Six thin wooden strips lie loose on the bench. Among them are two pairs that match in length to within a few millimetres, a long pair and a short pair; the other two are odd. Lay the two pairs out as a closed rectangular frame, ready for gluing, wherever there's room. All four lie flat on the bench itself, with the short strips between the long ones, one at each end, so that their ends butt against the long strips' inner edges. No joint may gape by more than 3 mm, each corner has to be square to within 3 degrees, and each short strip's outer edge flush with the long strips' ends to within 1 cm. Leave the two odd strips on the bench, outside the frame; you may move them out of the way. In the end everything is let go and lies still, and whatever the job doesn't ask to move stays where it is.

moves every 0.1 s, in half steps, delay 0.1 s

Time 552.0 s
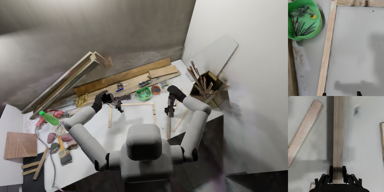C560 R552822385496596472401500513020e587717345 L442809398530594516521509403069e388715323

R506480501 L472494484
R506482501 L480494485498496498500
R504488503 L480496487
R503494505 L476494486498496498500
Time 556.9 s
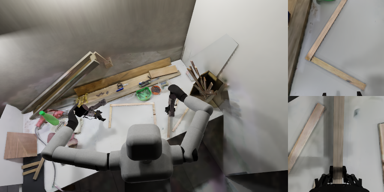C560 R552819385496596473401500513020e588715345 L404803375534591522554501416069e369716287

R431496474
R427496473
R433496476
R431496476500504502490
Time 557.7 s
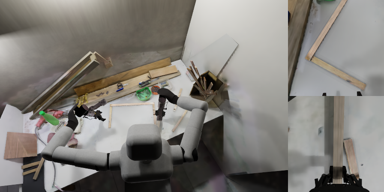C560 R527818376494596474403501524020e581713348 L404803375534591522554501416069e369716287

R443498478500518502490e479492509
R443500476498516502490e477494509
R439500477500522500490
R448500479500516500490
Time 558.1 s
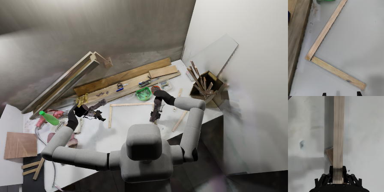C560 R515818372490596475408500539020e577713349 L404803375534591522554501416069e369716287

R445500476498516502490
R433500472498524502490
R449500477500516502490
R451500477500516502490
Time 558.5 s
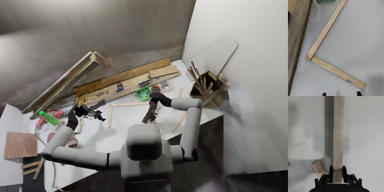C560 R505818368486596477414500551020e574713351 L404803375534591522554501416069e369716287

R439502475500524500490
R428500470498526502490
R430500470498526502490
R434502470500526502490
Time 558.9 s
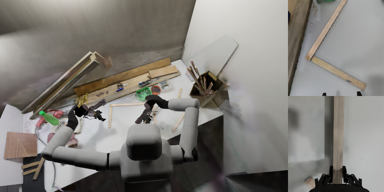C560 R494818365482596480426500568020e570715352 L404803375534591522554501416069e369716287

R436502469500526502490e481532503
R439502471498528502490e484538502
R439502471498528502490
R443504472498530502490
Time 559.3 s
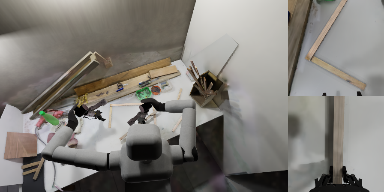C560 R483818361479597485442500582020e567721352 L404803375534591522554501416069e369716287

R447506474498532502490
R453508475498534502490
R455508475500534502490
R461510476498536502490
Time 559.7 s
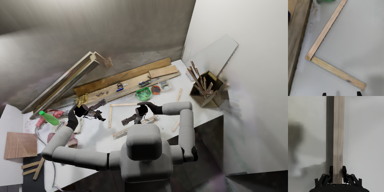C560 R474820358475597492465499594020e564728351 L404803375534591522554501416069e369716287

R465512477498536502490
R472514482498534502490
R477514481495532503490
R484518484497522504490
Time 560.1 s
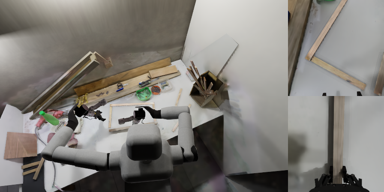C560 R470822357474597498488499599020e563738349 L404803375534591522554501416069e369716287

R488522484498512502490
R493524489e490506499
R493522493e489492505
R498514500
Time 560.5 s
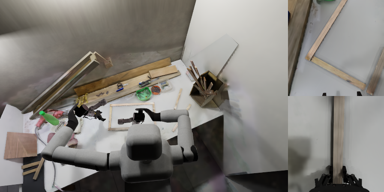C560 R468827355473596499496500600020e562744347 L404803375534591522554501416069e369716287

R497508504
R497506506
R499506506e490478511
R499504508e490472513
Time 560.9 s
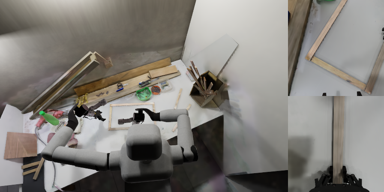C560 R467828356472596499496500600020e561742348 L404803375534591522554501416069e369716287

R500502512
R500502512
R501502508
R501502504
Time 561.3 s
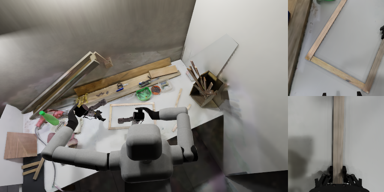C560 R467828358473596499496500600020e560739349 L404803375534591522554501416069e369716287

Re495488505
Re495488505
hold
hold
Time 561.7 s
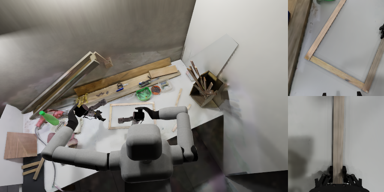C560 R467828358473596499496500600020e559738350 L404803375534591522554501416069e369716287

hold
R500502498498500500514
R500502498498500500507
R500498498500498500507
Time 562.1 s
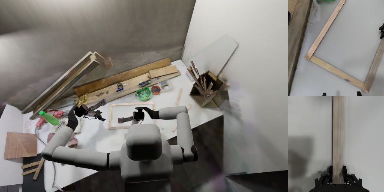C560 R467828359473596499496500600024e559737350 L404803375534591522554501416069e369716287

R501494494
R501470494498500500507e501466510
R500446500500500500506e506452513
R516418516504498501540
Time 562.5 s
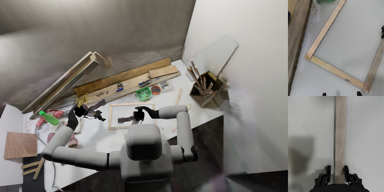C560 R468825357474596498496501600031e560734351 L404803375534591522554501416069e369716287

R530402518502500502538
R533414525501500504526
R533436523502500502508
R520468515e518456501
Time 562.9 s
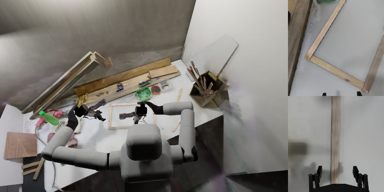C560 R474810360473596498495501600070e566724352 L404803375534591522554501416069e369716287

R505486507e504472501
R500496502
R496496497
R496496497
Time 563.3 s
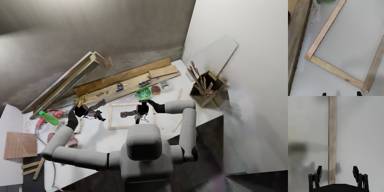C560 R476807362473596499496500600070e568719352 L404803375534591522554501416069e369716287

R496496497
hold
hold
hold
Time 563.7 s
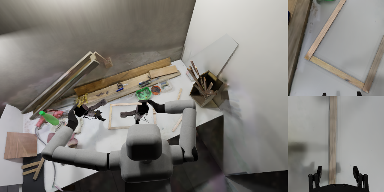C560 R476807362473596499495500600070e568719352 L404803375534591522554501416069e369716287

hold
hold
hold
hold
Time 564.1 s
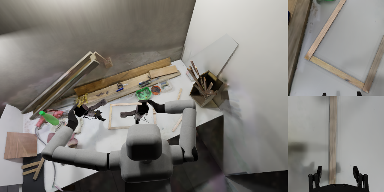C560 R475807361473596499495500600070e568719352 L404803375534591522554501416069e369716287

hold
hold
hold
hold
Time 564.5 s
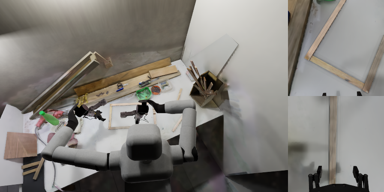C560 R475807361473596499495500600070e568719352 L404803375534591522554501416069e369716287

hold
hold
hold
hold
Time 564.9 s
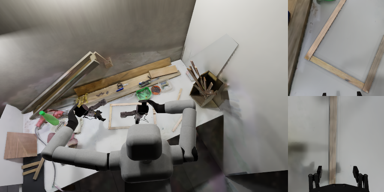C560 R475807361473596499495500600070e568719352 L404803375534591522554501416069e369716287

done
